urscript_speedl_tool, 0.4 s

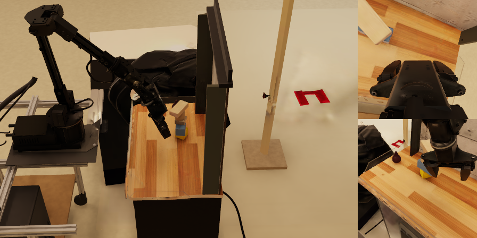R -48 856 961, 39 91 -14, 29 -26 -92, 51. Camera 966, 0 65 76, 100 0 0

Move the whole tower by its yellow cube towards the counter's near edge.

speedl(in_tool([-0.012, -0.010, 0.050, -0.12, 0.46, -0.43]), a=5)
rq_move(0)
